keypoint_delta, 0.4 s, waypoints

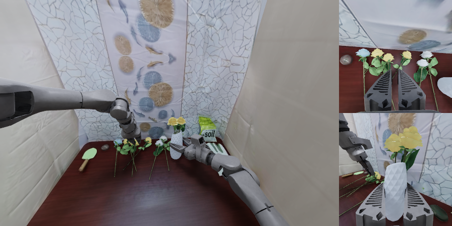R 35 528 569, -63 25 74, 76 0 65, 74. L -213 563 597, 2 94 34, 99 -6 12, 21. Base. Camera 647, 0 50 87, 100 1 0

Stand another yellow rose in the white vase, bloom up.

R500500500503500503496500497 L487505520494508480485505476 B500500500
